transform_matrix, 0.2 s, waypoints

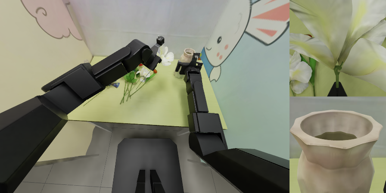R 706 -247 144, 98 -8 -16, -8 -100 1, 98. L 610 -30 201, 40 -46 -80, -73 -68 2, 0. Base. Camera 217 25 550, 49 0 -87, 0 -100 0
right matrix: 0.165 -0.081 0.983 0.706 -0.001 -0.997 -0.082 -0.247 0.986 0.012 -0.164 0.144; gripper: 0.098
left matrix: 0.553 -0.733 0.397 0.610 -0.574 -0.680 -0.456 -0.030 0.604 0.024 -0.796 0.201; gripper: 0.000
base: 0.000 0.000 0.000

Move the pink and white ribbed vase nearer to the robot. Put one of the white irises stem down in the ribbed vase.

right matrix: 0.168 -0.080 0.983 0.714 -0.003 -0.997 -0.081 -0.247 0.986 0.011 -0.167 0.135; gripper: 0.100
left matrix: 0.552 -0.733 0.397 0.610 -0.574 -0.680 -0.457 -0.031 0.605 0.024 -0.796 0.201
base: 0.000 0.000 0.001
